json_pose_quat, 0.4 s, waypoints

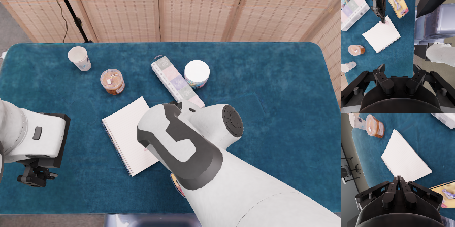R 409 53 125, 3 56 -82, -14 -81 -56, 1. L 325 254 300, -3 0 -100, -100 -1 3, 85. Camera 253 -14 826, 34 2 -94, 6 -100 0
{"right": {"position": [0.409, 0.053, 0.125], "rotation": [0.296, -0.953, 0.070, 0.006], "gripper": 0.001}, "left": {"position": [0.325, 0.254, 0.300], "rotation": [0.011, 0.712, -0.702, -0.008], "gripper": 0.085}}

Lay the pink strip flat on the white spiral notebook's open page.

{"right": {"position": [0.448, 0.099, 0.061], "rotation": [0.341, -0.938, -0.022, -0.058], "gripper": 0.000}}
